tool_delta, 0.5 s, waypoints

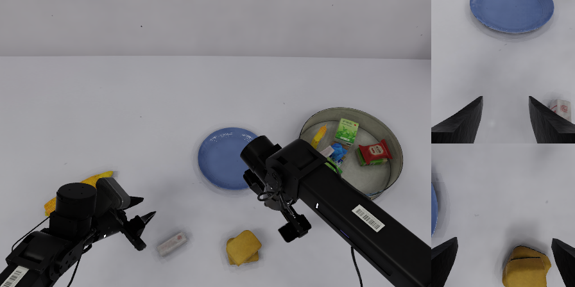R 125 688 244, 3 100 6, 50 4 -87, 87. L -157 688 247, 57 64 52, 70 -5 -71, 48. Camera 788, 0 86 52, 100 0 0

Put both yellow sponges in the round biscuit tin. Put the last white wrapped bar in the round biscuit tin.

R411532493495493519501 L456569466485518517499
